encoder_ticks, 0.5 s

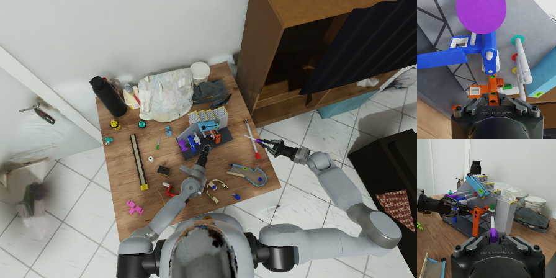R joints -52 6 -15 93 62 23 -42, 461 -295 175, 53 80 -28, 84 -52 12, 14. L joints 68 -72 11 -102 -95 -19 -10, 524 -59 110, 90 -41 -13, 7 -16 98, 16. Camera 78 -21 1264, 36 -2 -93, -8 -100 -1
1457,2116,1879,3105,2750,2312,1574,14,2826,1226,2176,888,962,1826,1939,16

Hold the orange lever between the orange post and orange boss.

1457,2116,1879,3105,2750,2312,1574,0,2803,1229,2200,881,957,1805,1920,0
